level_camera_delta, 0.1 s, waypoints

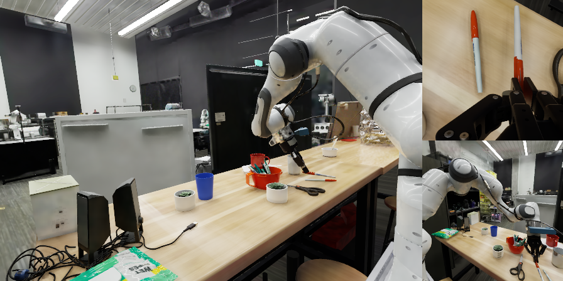R 419 282 949, 47 85 -23, -38 -3 -93, 11. Camera 351, -1 13 99, 100 5 0

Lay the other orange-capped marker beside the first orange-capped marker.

R516524496499487486489
